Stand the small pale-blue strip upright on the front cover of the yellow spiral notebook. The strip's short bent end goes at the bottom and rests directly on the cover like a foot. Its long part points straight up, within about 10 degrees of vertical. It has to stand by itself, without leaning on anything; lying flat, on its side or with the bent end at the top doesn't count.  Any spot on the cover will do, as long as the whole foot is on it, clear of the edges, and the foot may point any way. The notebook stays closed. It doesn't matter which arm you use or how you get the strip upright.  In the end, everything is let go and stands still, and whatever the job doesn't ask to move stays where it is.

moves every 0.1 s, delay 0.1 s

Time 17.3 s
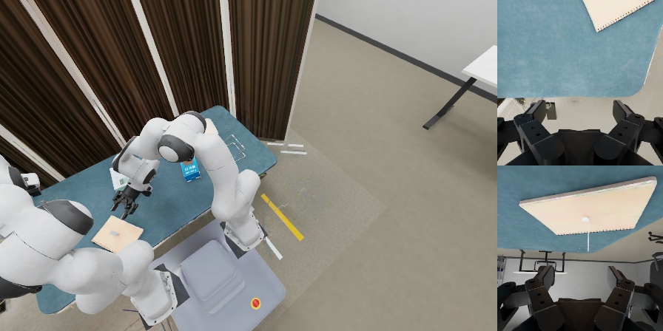C555 R339768362446546430580500439068e446649386 L277723344480596482561498421085e384631288

hold
hold
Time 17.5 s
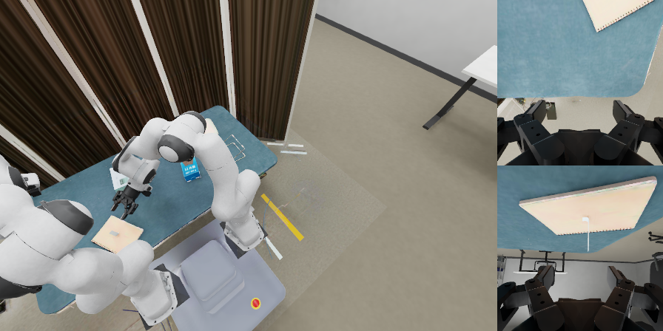C555 R339768362446546430580500439068e446649386 L277723344480596482561498421085e384631288

hold
hold
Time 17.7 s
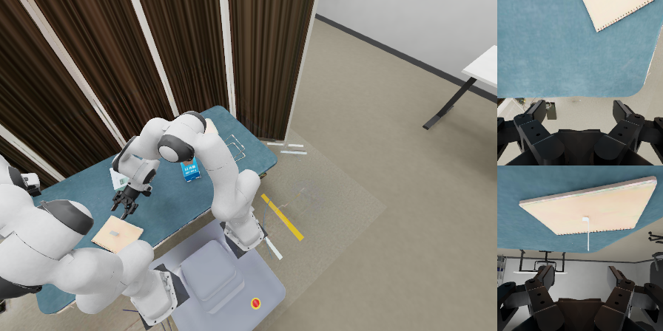C555 R339768362446546430580500439068e446649386 L277723344480596482561498421085e384631288

done
